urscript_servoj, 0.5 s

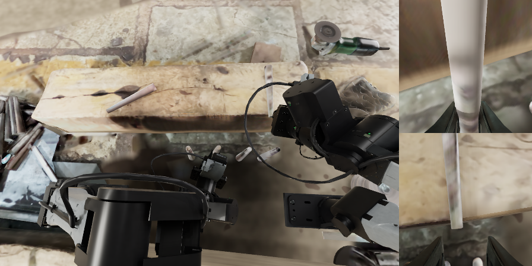R joints 38 65 29 -25 18 41, 231 -194 65, 55 4 -84, -9 -99 -10, 36. L joints -91 139 45 32 -63 -56, 143 -27 -79, 88 -24 -40, -28 -96 -5, 19. Camera 47 2 533, 27 3 -96, 4 -100 -2
servoj([0.6715, 1.1402, 0.4999, -0.4340, 0.3187, 0.7086]) # right
rq_move(163) # right
servoj([-1.5929, 2.4256, 0.7869, 0.5550, -1.0909, -0.9733]) # left
rq_move(205) # left

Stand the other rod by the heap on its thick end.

servoj([0.7471, 1.1703, 0.4622, -0.2028, 0.5250, 0.5804]) # right
rq_move(162) # right
servoj([-1.5973, 2.4413, 0.8033, 0.6010, -1.1196, -0.9760]) # left
rq_move(255) # left
